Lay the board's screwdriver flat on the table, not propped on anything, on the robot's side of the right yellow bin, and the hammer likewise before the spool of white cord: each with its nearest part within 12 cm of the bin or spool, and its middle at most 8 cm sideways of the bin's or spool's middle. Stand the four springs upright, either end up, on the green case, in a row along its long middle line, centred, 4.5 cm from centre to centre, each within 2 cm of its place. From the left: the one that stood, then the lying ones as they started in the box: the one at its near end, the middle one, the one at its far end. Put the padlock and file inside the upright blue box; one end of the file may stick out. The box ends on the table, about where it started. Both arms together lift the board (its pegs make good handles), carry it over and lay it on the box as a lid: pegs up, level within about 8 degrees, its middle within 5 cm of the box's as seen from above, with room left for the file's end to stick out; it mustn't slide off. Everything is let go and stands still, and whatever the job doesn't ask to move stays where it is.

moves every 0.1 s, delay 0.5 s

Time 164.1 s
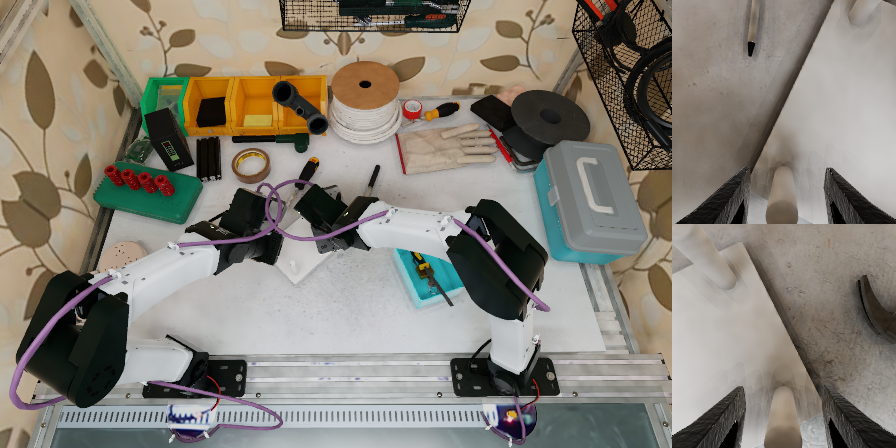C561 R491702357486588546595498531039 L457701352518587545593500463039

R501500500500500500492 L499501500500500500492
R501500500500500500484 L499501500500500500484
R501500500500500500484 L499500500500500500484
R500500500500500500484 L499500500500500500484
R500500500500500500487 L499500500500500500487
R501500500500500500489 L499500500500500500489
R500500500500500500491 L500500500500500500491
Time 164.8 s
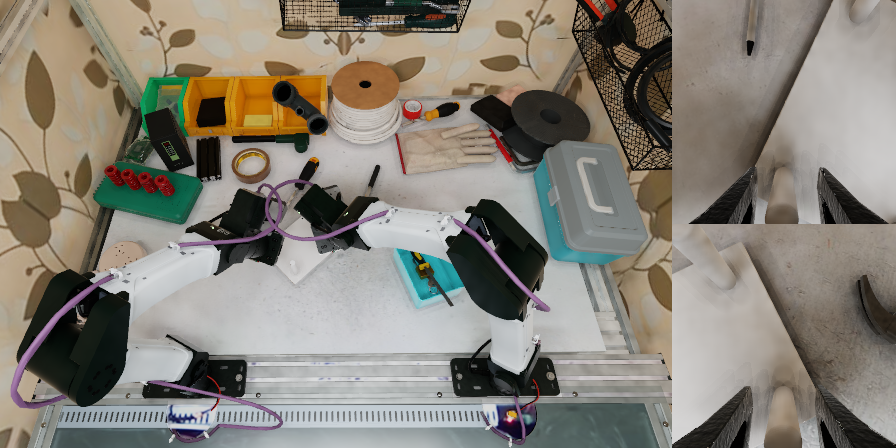C561 R491702357486588546595498531030 L457701352518587545593500463030

R500500499500500500495 L500500500500500500495
R500500499500500500495 L500500500500500500495
R500479499500500501495 L500489499500500500495
R501459499501500502490 L499477497
R503448497 L498467495499500500490
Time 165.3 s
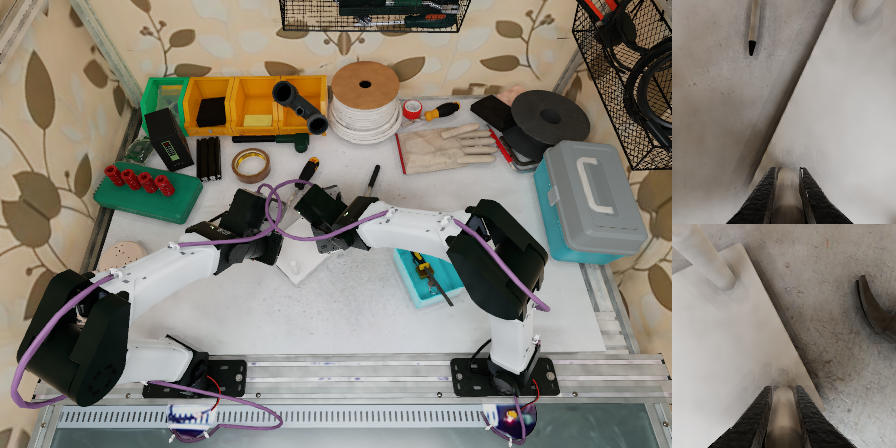C561 R491702358487588546595498531012 L456701352518587545593501463012

R505439496501499501490 L497457493498500501490
R506432497 L496449494
R507430496 L495447493
R506432496 L495448494500500501490
R505434497502500503490 L496450496
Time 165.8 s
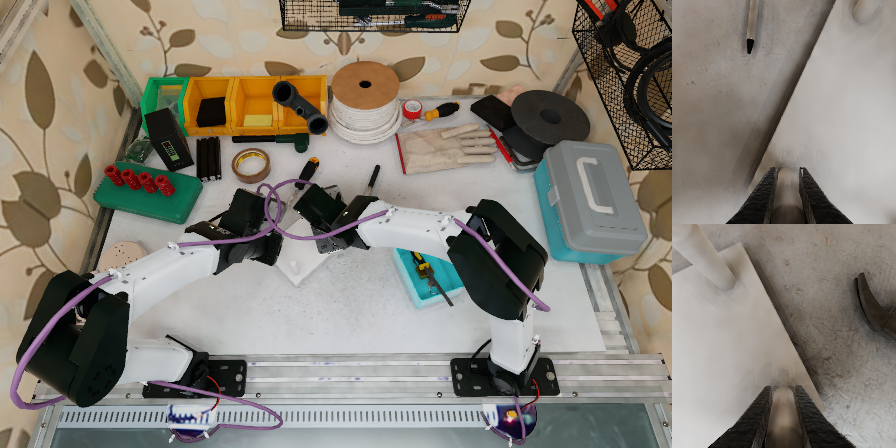C561 R492701357487588545595498531012 L457700351518588545593499463012

R503444498503500504490 L496458497501500501490
R502452499503499505490 L497465499502500501490
R501462499503499505490 L498476499
R499468500503499505490 L498482500503500500490
R499471500503499505490 L498485500
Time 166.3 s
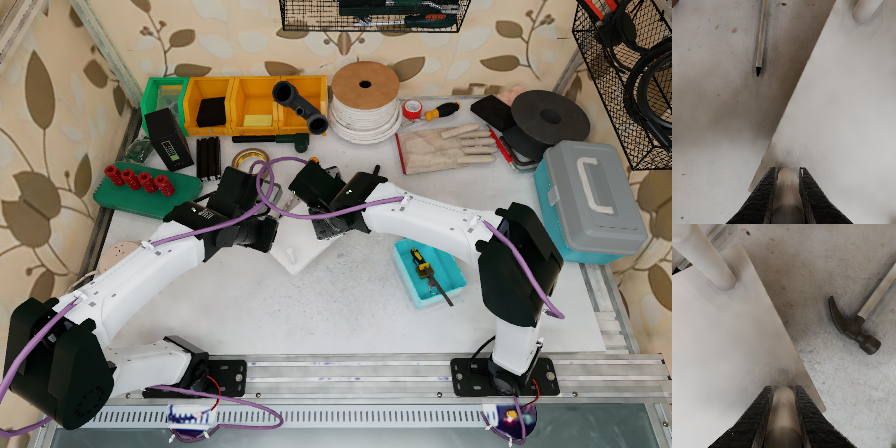C561 R492683357488588545595497531012 L457683351520587545593498463012

R499473500503499505490 L498487500
R497491502502499503490 L498497501501499501490
R495510504501499501490 L498506502500499502490
R495509503 L498506502
R495508503 L499506502
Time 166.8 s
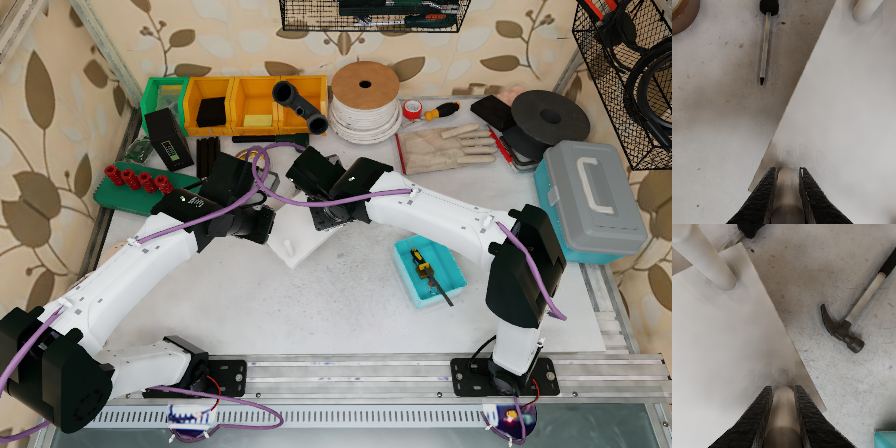C561 R492676357488588545595498531012 L457676351520587545593499462012

R495504503 L499502502
R496501503 L499499502
R496501503 L499499502
R496501503 L499499502
R495501503 L499499502
R496501503 L499499502
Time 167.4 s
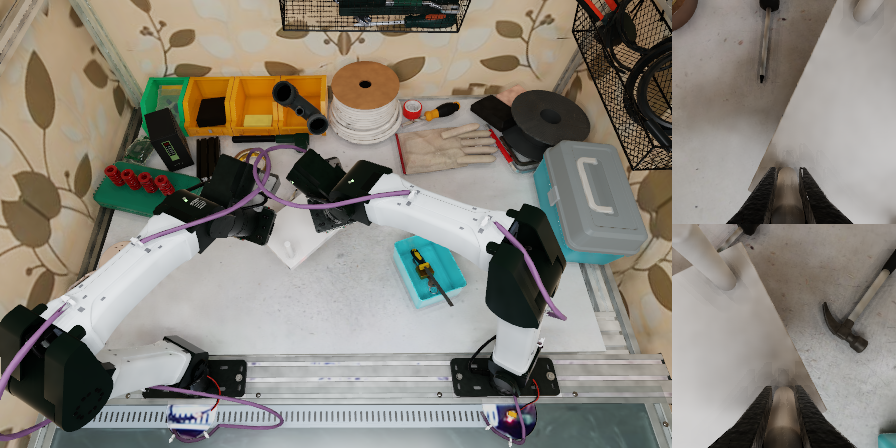C561 R492678357487588545595498530012 L457678351519587545593499462012

R496501503 L499499502
R496501503 L499499502
R496500503 L499499502
R496500503 L499499502
R497500503 L499499502
R497500502 L500498502
R497499502 L500498501
R498499502 L500498501
R498499502 L500498501
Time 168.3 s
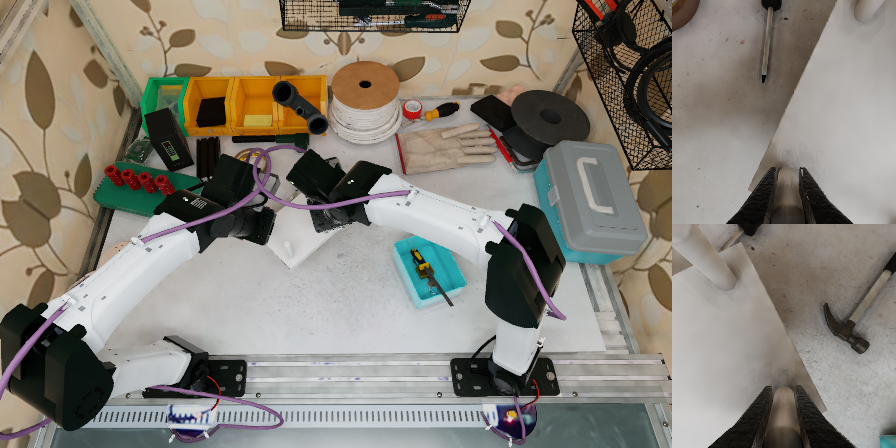C561 R492678357487588545595498530012 L457678352518587545593500463012

R498499502 L500498501
R498499502 L500498501
R498499502 L500498501
R498499502 L500498501
R498499501 L501498501
L501498501
L501498500
L501498500
R522487498501504501490 L514491498500501500490
R544475496502510503490 L527484495500502501490
R571476483500514500490 L549481493500507500490
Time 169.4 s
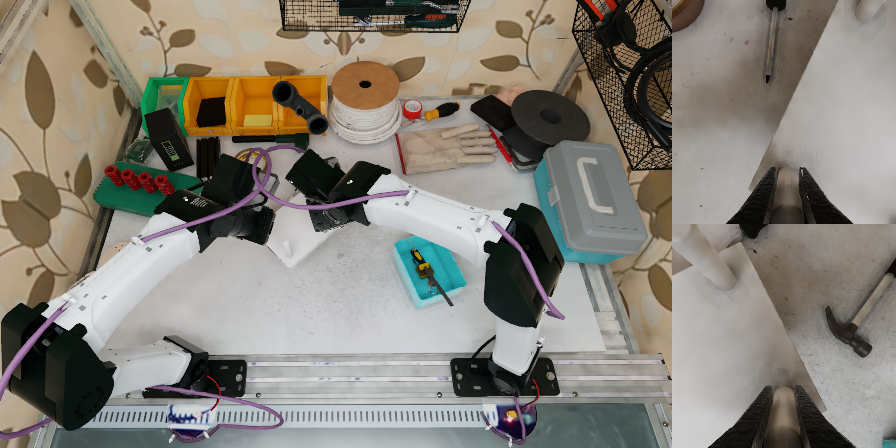C561 R491678357487588546595499531012 L456678352517587545593501463012

R588476470499517498490 L565478492501511499490
R593483465498519498490 L573482491501513498490
R591491462497519498490 L576487491501514498490
R588497462497518498490 L574492491500514499490
R585500461497517499490 L572494490500514499490
R582501461497516499490 L570496488500515501490
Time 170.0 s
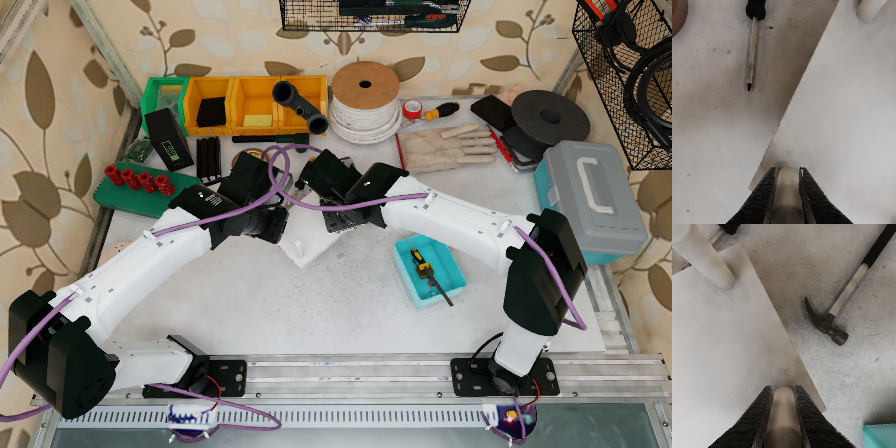C561 R501676355489587547597498526012 L466675352518587545591502460012

R580502460497515499490 L567497486499515502490
R572503462496512500490 L568497487499516501490
R563506463495509502490 L568499487499517500490
R539511479500506504490 L551512490499513499490
R517516493503503507490 L536525492499510499490
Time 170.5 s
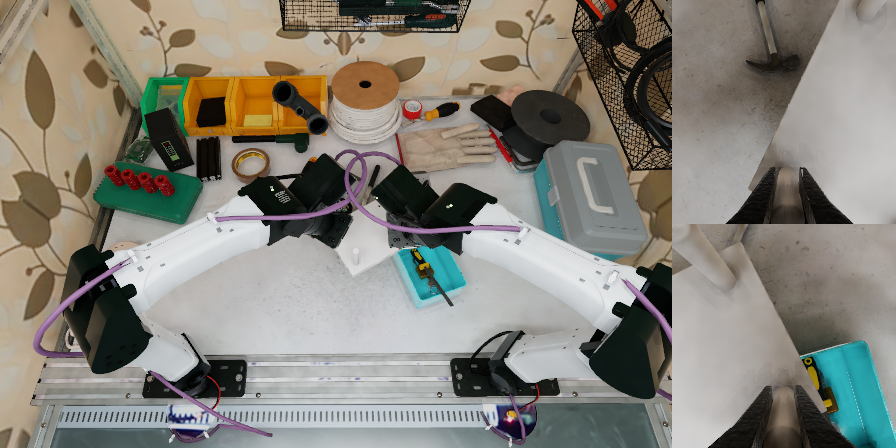C561 R532673344500587549600498505012 L496673347529587540581501441012

R500520499502500507490 L515530493498506500490
R493520503502498507490 L506529494498505500490
R492511502502498506490 L502521494498504500490
R493504500501498506490 L500514494498503501490
R493502500500499504490 L498507498498503501490
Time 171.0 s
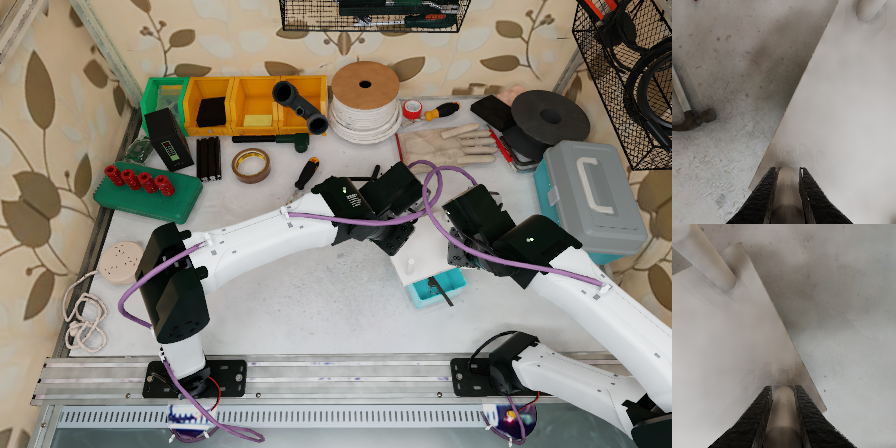C561 R557675334509587549599497488012 L523675344536586536569501428012

R493505501499500501490 L496506502498502501490
R492505501 L496506502498502501490
R493505500 L498506499498502501490
R496503498 L501504497498503500490
R498502496 L502503496498502500490
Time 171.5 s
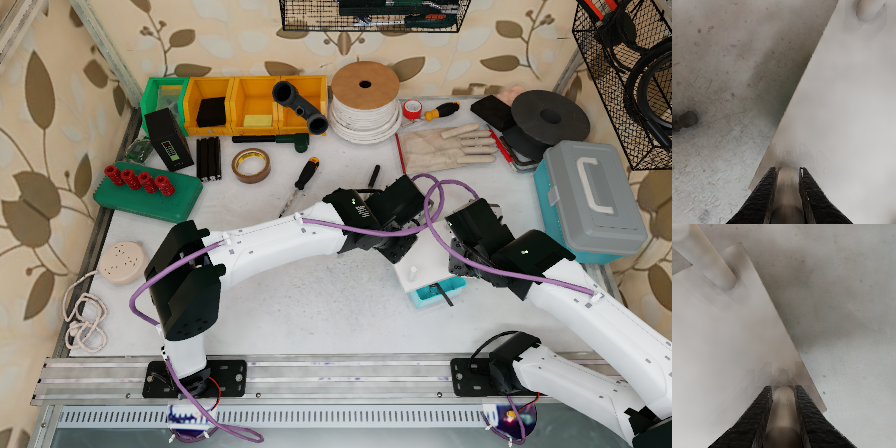C561 R559682334509587549599498487012 L524682344536586535569501427012

R498502496 L501503497498502500490
R498502496 L502503496498503500490
R498502496 L502503496498502500490
R498502496 L502503496498503500490
R498502496 L502503496498503500490
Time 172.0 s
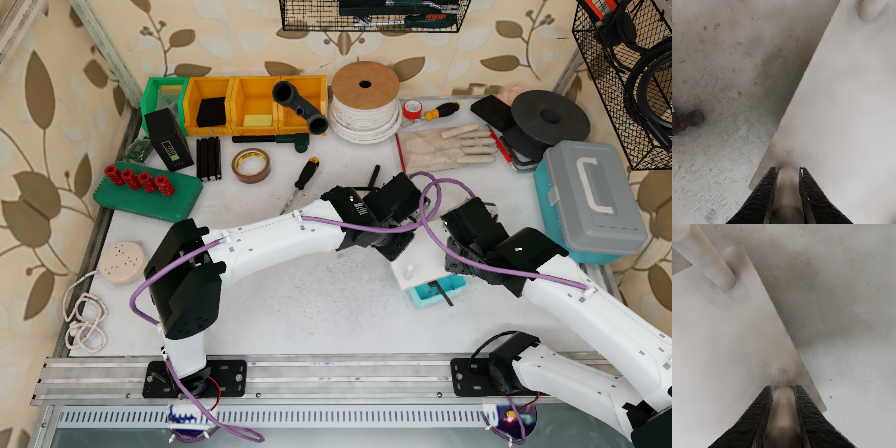C561 R557683335509587549599498486012 L523682345535587535569501427012

R499501497 L502503496498502499490
R499501497 L503503496498502499490
R500501497 L503503496498502499490
R500501497 L503503496498502499490
R500501498 L503503496498502499490
R500501498 L503503496498502499490
R500501497 L503503496498502499490
R500501498 L503503497
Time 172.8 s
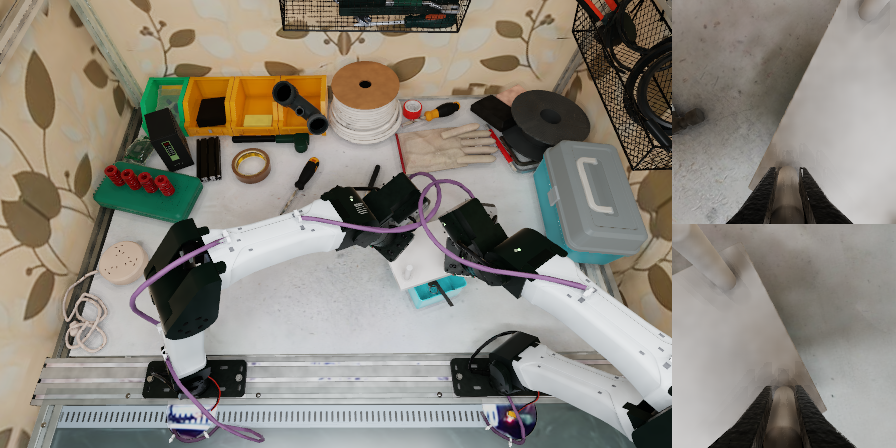C561 R557683334509587549599498486012 L523683345535587534569501427012

R500500498 L503502497
R499500498 L502502497
R499500498 L502501497
R499500498 L502501497
L502501498
L502501498
L501501498
L502501498
L502501498
L502501498
L502501498
L501501498
R499500499499499501533 L502501498499502499532
R499500499499499501533 L501501498499502499532
R500500500499500501529 L501501498499501500528
R503500501 L498502497
R504500501500504500500 L497503497
R504500502500504500500 L497502498
R505499502500504500500 L496501498
R510481489500505499500 L489479488
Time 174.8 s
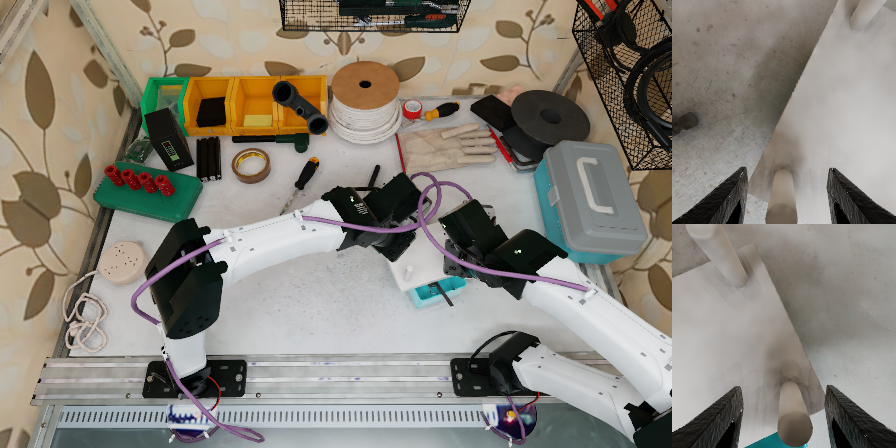C561 R556683334506587548599499489043 L524683345537587534568500426042

R515462476500506499500 L482457479
R521447469500503499500 L462449475498501503500
R527441468500502499500 L447440474498502502500
R535455475498502498500 L439441481
R538468480496501498500 L436453484499501500500
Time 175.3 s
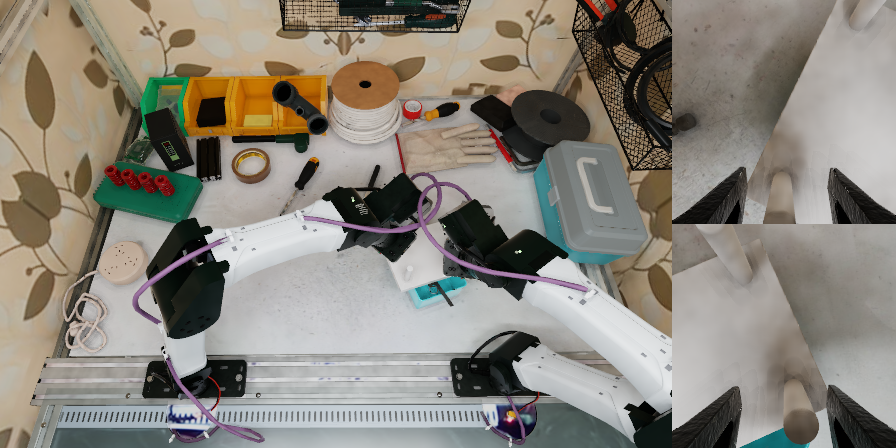C561 R556683333505588547600499491044 L524683345537587533567500426043

R535480488497503498500 L444475489498499503500
R528484493499504499500 L455488490498499504500
R515489496500503499500 L472494491498500504500
R508492500500504500500 L482497492498500503500
R504503509498506498500 L492500498
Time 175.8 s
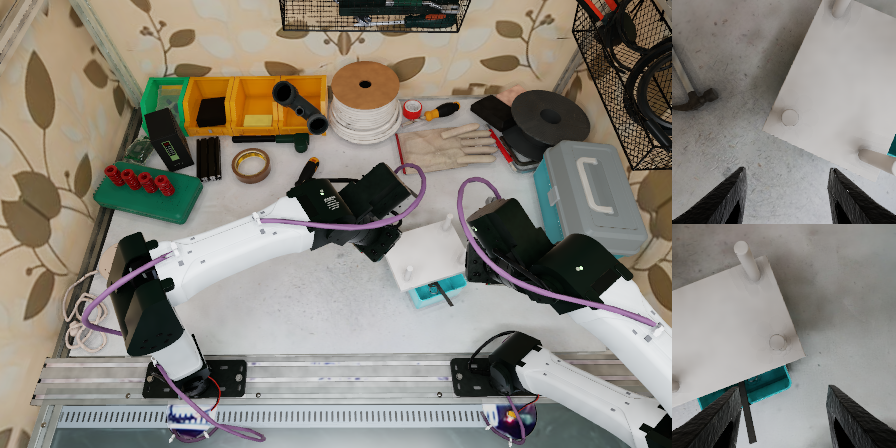C561 R560665325500586551600503495044 L514667339538586533566499425043

R502513516497507497500 L498504502499500500500
R502512516497508497500 L499503502
R504510515499508498500 L498503502
R505502511502508499500 L497503500
R506499509503508499500 L495503499
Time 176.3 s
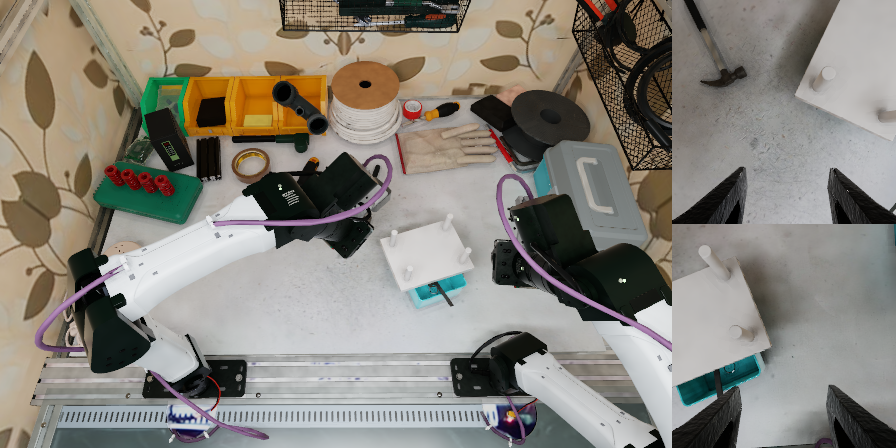C561 R567660322501586551600502494044 L503663338536587534567501426043

R507498507503508499500 L495503499
R507499507503508499500 L495503499
R507499507503508499500 L494502499
R507499507502508499500 L494502499
R507499507502507499500 L494502498
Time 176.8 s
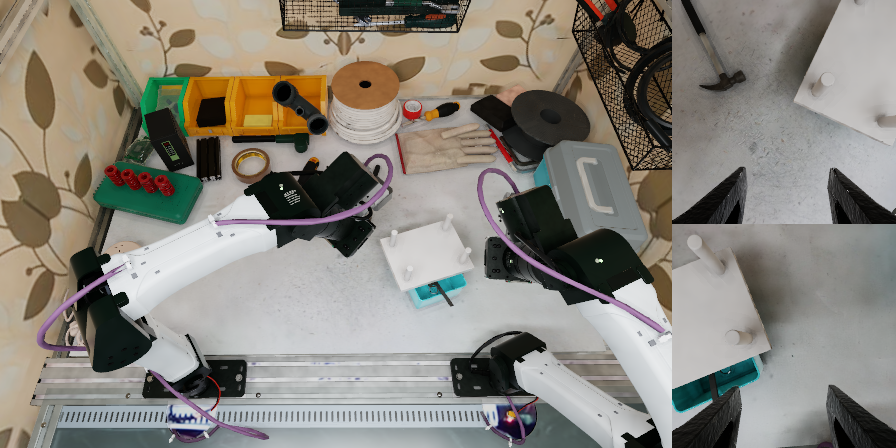C561 R566664324503589546600500493044 L504663339537586534567500426043

R507499507502507499500 L494502498
R507499507502507499500 L494502498
R507499507502508499500 L494502499
R507499507502508499500 L494502498
R506499506502507499500 L494502498
R506500506501506499500 L495502498
R506500505501506499500 L495502498
R506500505501506499500 L495502498
R505500505501505499500 L495502498
R505500505501506499500 L495502498
R505500505501505499500 L495502498
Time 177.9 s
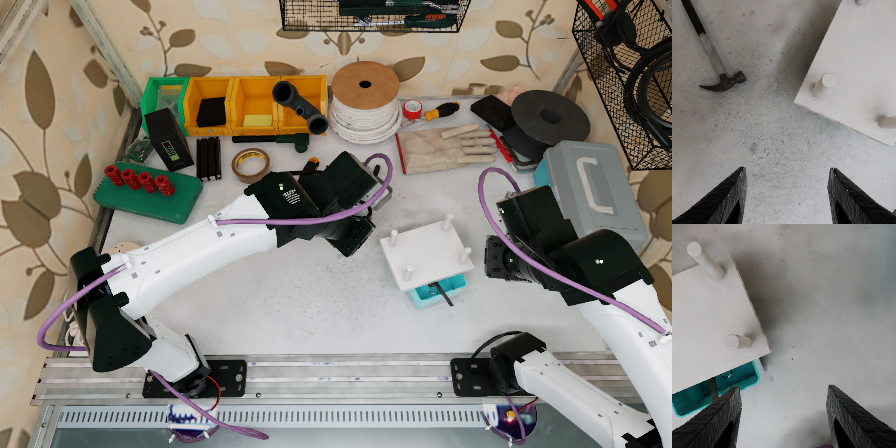C561 R566664325504588547600500492044 L504663339538586534567500426043

R505500505501505499500 L495502498
R506500505501506499500 L495502498
R505500505501505499500 L496501498
R505500505501505499500 L497500498
R505500505501505499500 L498499499
R505500505501505499500 L498498499
R505500505501505499500 L499498499
R505500504501505499500 L499498499
R504500503501504499500 L499498499
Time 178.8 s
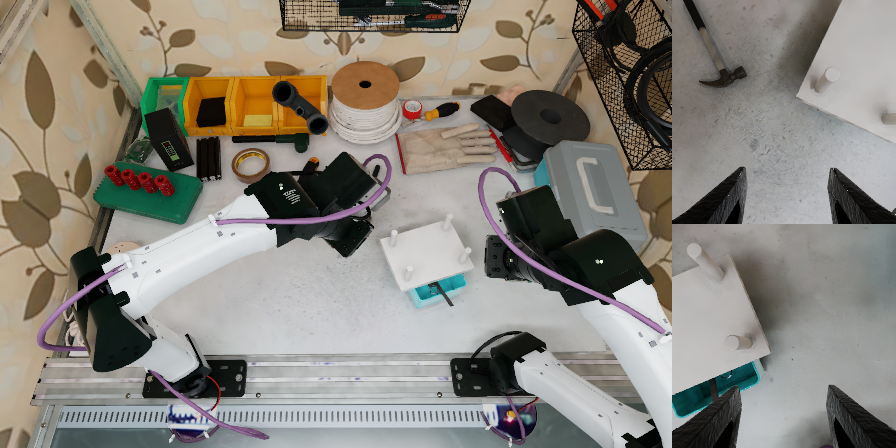C561 R566664325504588547600500492044 L503664339537587533567500426043

R503500502500503500500 L499498499
R502501501 L499498499
R502501501 L499498499
L499498499
L499498499
L499498499
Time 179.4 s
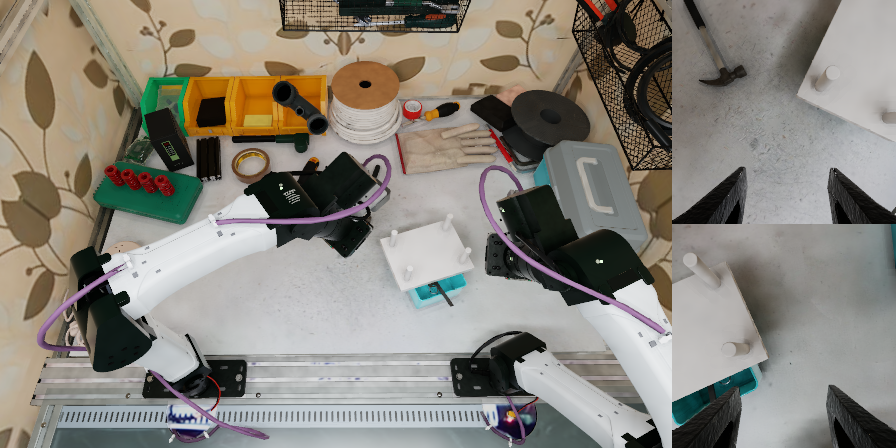C561 R567663326506587549599499489044 L503664339536587533567500426043

L499498499
L499498499
L500498499
L500498499
L500498500
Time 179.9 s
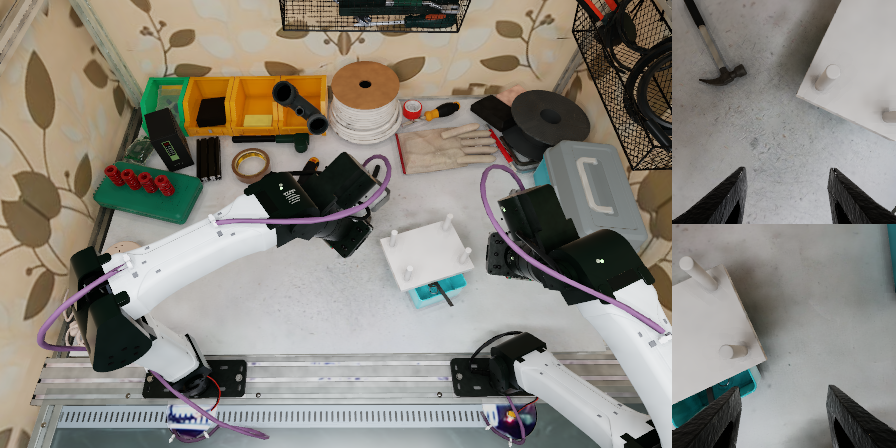C561 R568663326506587549599500488044 L503664339536587533567500426043

L500497500
L500497500
L500497500
L500497500
L500497500
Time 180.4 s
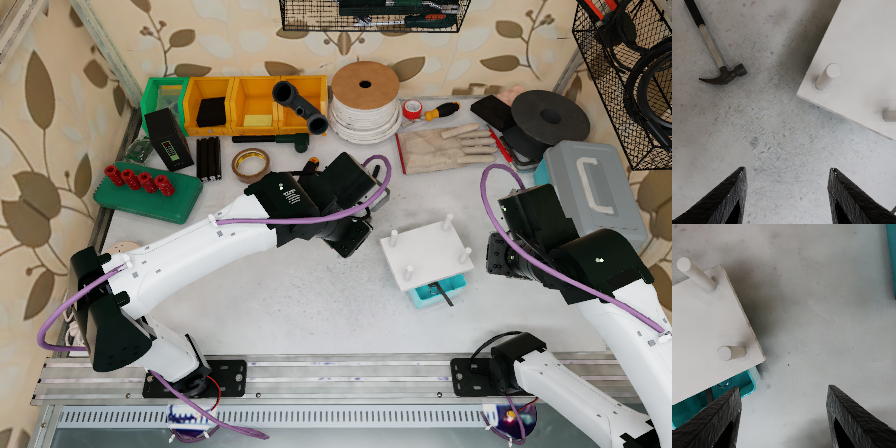C561 R568663326507587549599499487044 L503664339536587533567500426043

L500497500
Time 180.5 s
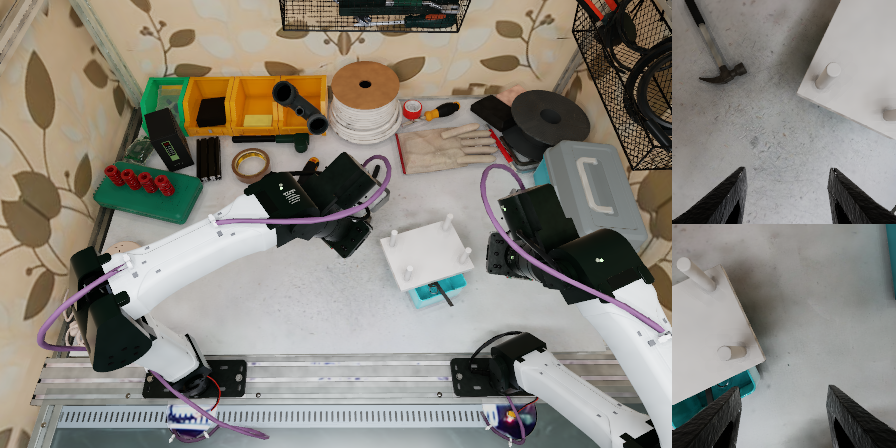C561 R568663326507587549599499487044 L503665339536588532567500426043

done
